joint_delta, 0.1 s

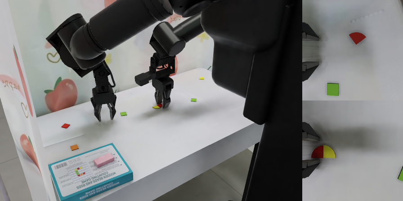R joints -62 -9 105 -78 -35 64 26, 376 -22 15, 0 -1 -100, 100 0 0, 36. L joints -50 36 -71 -69 92 69 30, 412 237 27, 0 0 -100, -35 -94 0, 39. Camera -466 644 674, 69 -50 -52, -59 -81 0

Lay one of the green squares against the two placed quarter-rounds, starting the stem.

R489488493473493516498501 L500500500500500500500499
